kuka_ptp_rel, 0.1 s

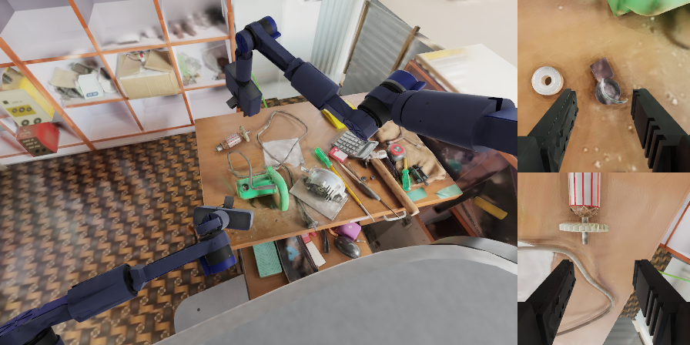R joints -31 86 59 -45 23 86 -83, 687 -231 165, 24 -2 -97, 95 21 23, 34. L joints 48 100 -3 -77 -15 74 -61, 380 -75 40, 43 -24 -87, -48 -88 0, 31. Base. Head -22 56. Camera 43 -29 765, 52 -21 -83, -38 -93 0

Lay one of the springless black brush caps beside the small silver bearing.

R: GRIP(33.6)
L: PTP_REL {A1 -0.22, A2 -0.34, A3 -0.41, A4 -0.85, A5 -0.11, A6 0.51, A7 0.07}
L: GRIP(30.9)
